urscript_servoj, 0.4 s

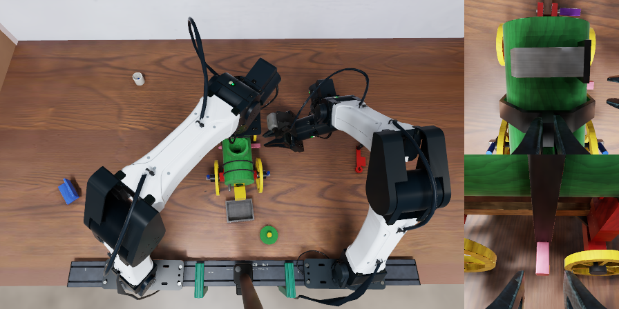R joints 7 118 73 -40 -55 -83, 353 -73 81, -5 81 -58, 100 5 -1, 24. L joints -36 111 100 -67 -9 -40, 346 19 176, 27 1 -96, 5 -100 0, 7. Camera 56 27 794, 34 0 -94, 0 -100 0
servoj([0.1309, 2.0608, 1.2665, -0.7038, -0.9525, -1.4552]) # right
rq_move(190) # right
servoj([-0.6310, 1.9402, 1.7388, -1.1614, -0.1513, -0.6924]) # left
rq_move(235) # left

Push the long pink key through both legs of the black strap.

servoj([0.1314, 2.0533, 1.2718, -0.7103, -0.9598, -1.4548]) # right
rq_move(189) # right
rq_move(255) # left
